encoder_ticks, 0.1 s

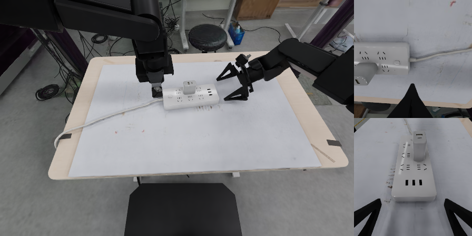R joints -60 33 69 -52 -17 75 -19, 591 -151 46, -12 83 -54, 99 13 -1, 99. L joints 94 -20 -110 97 -16 -71 10, 552 92 111, 13 2 -99, -15 99 1, 0. Torso joints 120. Base. Camera 217 27 469, 50 0 -87, 0 -100 0
1371,2428,2829,1452,1859,2904,1827,99,3119,1820,797,3147,1862,1244,2158,0,120,0,0,2048

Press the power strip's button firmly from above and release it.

1367,2432,2829,1446,1850,2911,1833,100,3143,1818,780,3156,1886,1262,2154,0,120,0,0,2048
